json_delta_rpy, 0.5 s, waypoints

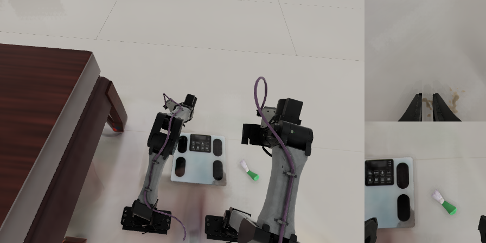R 273 -215 318, 48 1 -88, -2 -100 -1, 90. L 523 134 15, 42 48 -77, 75 -66 0, 9. Camera -85 36 931, 54 3 -84, 9 -100 2

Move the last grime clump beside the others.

{"right": {"position": {"x": 0.0, "y": 0.2, "z": 0.1}}, "left": {"position": {"x": -0.1, "y": 0.9, "z": 22.9}, "rotation": {"roll": 0.7, "pitch": 0.8, "yaw": 0.0}, "grip": 0.27}}
